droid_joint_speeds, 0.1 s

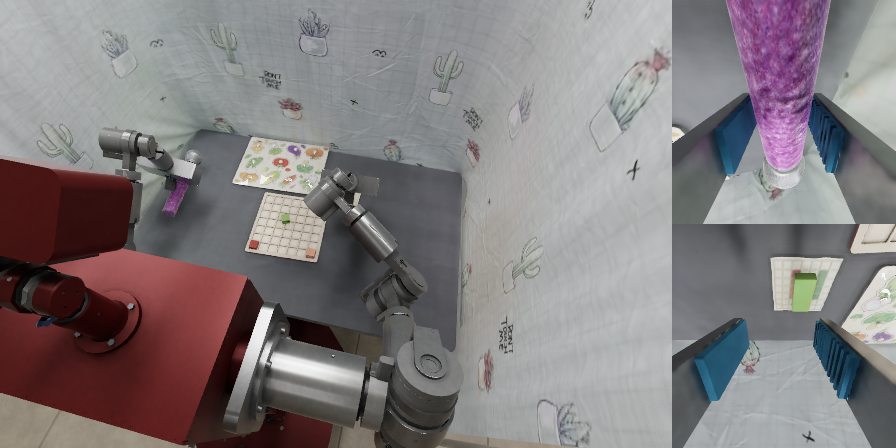R joints 148 -93 34 72 17 -88 54, 558 -186 117, 58 -1 -82, 0 100 -1, 49. L joints 41 95 87 77 22 -104 8, 489 344 78, 34 26 -90, -6 96 26, 37. Camera -36 -268 910, 49 11 -86, 22 -97 0

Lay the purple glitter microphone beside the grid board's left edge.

[0.00, 0.00, 0.00, 0.00, 0.00, 0.00, 0.00, 0.34, -0.02, 0.12, 0.08, -0.04, 0.07, -0.01, -0.11, 0.62]
